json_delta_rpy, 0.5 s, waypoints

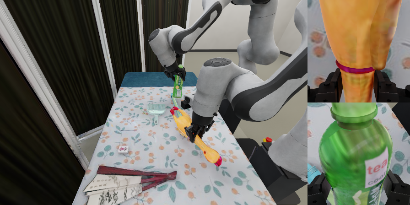R 454 -184 172, -48 -26 -84, -80 51 30, 56. L 416 225 99, 0 0 -100, -88 -47 0, 32. Camera 580 596 550, 4 -81 -59, -100 -5 0

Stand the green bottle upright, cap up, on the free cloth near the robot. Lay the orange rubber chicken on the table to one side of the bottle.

{"right": {"position": {"x": -91.6, "y": 62.8, "z": 1.8}, "rotation": {"roll": -26.4, "pitch": 6.7, "yaw": -20.6}, "grip": 0.20}, "left": {"position": {"x": -78.1, "y": 19.0, "z": -16.0}, "rotation": {"roll": -0.3, "pitch": -0.5, "yaw": -14.7}, "grip": 0.00}}
